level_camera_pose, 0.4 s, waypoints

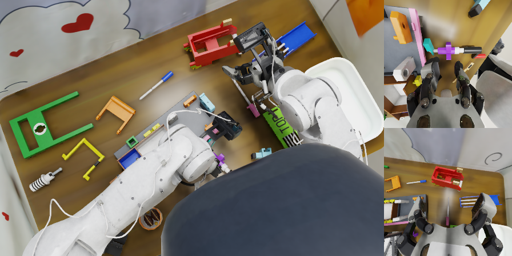R 127 830 368, -44 57 69, 84 -2 55, 120. L 49 961 118, 25 97 4, 68 -15 -72, 34. Camera 1030, 0 98 21, 100 0 0
R532708342456557569584498555120 L512740279525597504568485428034

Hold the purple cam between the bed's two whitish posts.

L514748279524597502568485428033
